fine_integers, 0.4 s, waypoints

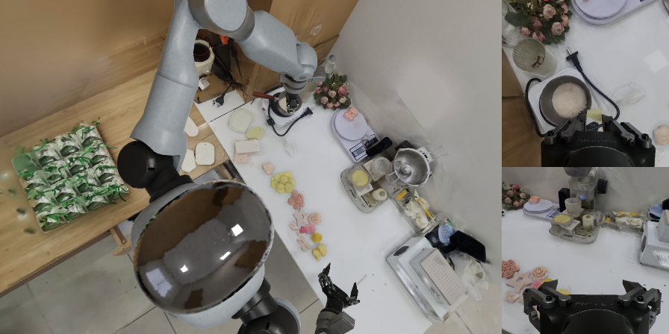R 301 -348 154, 79 20 -58, 26 -97 1, 102. L 530 220 162, 12 -10 -99, -55 -83 2, 24. Camera -5 -4 1174, 26 12 -96, 78 -61 14
30111,-34828,15355,-26756,-3582,-13865,10180,53012,22010,16209,29428,-8867,2255,2436

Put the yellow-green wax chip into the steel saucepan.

30111,-34828,15355,-26756,-3582,-13865,10180,58387,24292,14563,29621,-9221,1765,2082
